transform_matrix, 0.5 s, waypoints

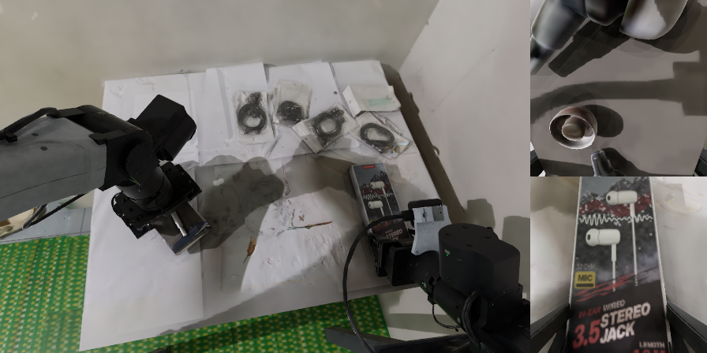R 207 -279 33, 68 3 -74, 4 -100 -1, 69. L 295 125 33, 5 1 -100, 58 -81 2, 76. Camera 113 -10 529, 43 -9 -90, -10 -99 5
right matrix: 0.736 0.038 0.676 0.207 0.025 -0.999 0.030 -0.279 0.677 -0.005 -0.736 0.033; gripper: 0.069
left matrix: 0.810 0.585 0.047 0.295 0.585 -0.811 0.011 0.125 0.045 0.019 -0.999 0.033; gripper: 0.076

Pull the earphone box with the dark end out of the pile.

right matrix: 0.723 0.060 0.689 0.209 0.042 -0.998 0.043 -0.285 0.690 -0.002 -0.724 0.019; gripper: 0.067
left matrix: 0.811 0.585 0.022 0.290 0.584 -0.811 0.027 0.127 0.033 -0.009 -0.999 0.016; gripper: 0.073
